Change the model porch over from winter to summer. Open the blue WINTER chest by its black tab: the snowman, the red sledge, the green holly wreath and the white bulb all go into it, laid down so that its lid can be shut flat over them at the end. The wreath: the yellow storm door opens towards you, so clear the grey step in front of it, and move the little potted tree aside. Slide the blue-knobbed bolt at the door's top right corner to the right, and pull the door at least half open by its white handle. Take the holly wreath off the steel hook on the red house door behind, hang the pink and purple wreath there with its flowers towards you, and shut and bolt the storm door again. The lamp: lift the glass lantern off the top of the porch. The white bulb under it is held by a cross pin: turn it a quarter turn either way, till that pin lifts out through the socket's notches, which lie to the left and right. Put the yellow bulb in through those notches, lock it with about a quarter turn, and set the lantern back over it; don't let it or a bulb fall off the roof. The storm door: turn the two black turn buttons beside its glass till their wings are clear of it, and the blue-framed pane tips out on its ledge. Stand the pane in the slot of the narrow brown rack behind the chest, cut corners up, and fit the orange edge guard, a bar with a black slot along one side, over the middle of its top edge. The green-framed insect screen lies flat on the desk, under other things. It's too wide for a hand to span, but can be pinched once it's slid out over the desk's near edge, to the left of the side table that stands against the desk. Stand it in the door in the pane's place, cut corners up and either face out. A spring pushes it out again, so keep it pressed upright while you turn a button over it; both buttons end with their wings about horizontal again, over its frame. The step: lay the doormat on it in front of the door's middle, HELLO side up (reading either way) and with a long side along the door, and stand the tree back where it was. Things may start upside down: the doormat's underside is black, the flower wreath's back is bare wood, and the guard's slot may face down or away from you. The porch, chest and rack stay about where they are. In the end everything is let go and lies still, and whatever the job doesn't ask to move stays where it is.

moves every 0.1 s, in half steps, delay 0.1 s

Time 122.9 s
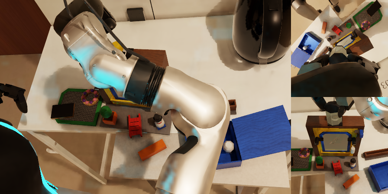C559 R456602340504600499434503575040e499589295 L396632322527594478560502580032e375581271

R516482553501520505490
R515490550504518505490
R509508537506514506490
R508522523507508504490
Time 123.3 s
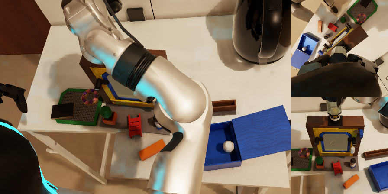C559 R458604347502600495442505581040e495588297 L396632322527594478560502580032e375581271

R505510512510504503490
R502506508510504503490
R502506508510504503490
R504510509508504502490
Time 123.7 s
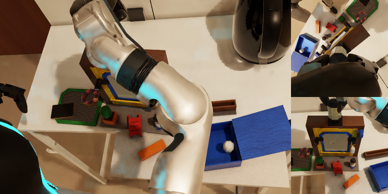C559 R458611347502600495443505582040e495591297 L396632322527594478560502580032e375581271

R502498508511502502490
R503500506506502501490
R503502506506504501490
R505502507505504503490
